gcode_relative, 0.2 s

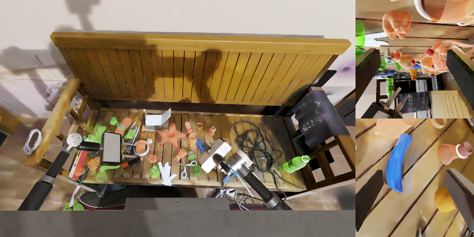R 496 -157 123, 62 6 -78, 60 -68 42, 48. L 484 230 98, 16 -75 -65, 99 15 7, 50. Base. Head 0 57. Camera 145 -1 942, 54 0 -84, 0 -100 0

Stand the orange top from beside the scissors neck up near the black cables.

T1 G91 G1 X-5.4 Y24.4 Z-5.2 A-7.3 B6.5 C13.0 S46.6
T2 G91 G1 X38.8 Y31.8 Z2.0 A11.9 B-2.4 C-5.7 S50.1
